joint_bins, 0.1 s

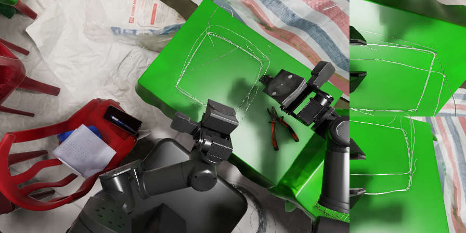R joints -43 -8 35 -57 -90 55 -32, 577 22 113, 34 52 -79, 5 -84 -53, 40. L joints 5 12 -41 -113 66 -50 86, 387 147 102, 52 24 -82, 83 8 55, 39. Camera 237 200 872, 9 6 -99, 51 -86 0

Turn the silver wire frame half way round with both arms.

128 129 129 129 129 127 128 98 128 128 128 129 129 128 127 98
